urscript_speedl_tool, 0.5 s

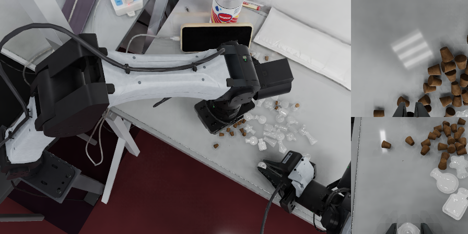R 195 777 99, -71 44 56, 62 1 78, 16. L 97 751 198, 3 100 -6, 85 1 52, 7. Camera 795, 0 96 26, 100 0 0

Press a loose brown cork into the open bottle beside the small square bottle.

speedl(in_tool([0.000, 0.000, 0.000, 0.00, 0.00, 0.00]), a=5) # right
rq_move(228) # right
speedl(in_tool([-0.034, -0.008, -0.017, -0.75, 0.27, 1.12]), a=5) # left
rq_move(249) # left
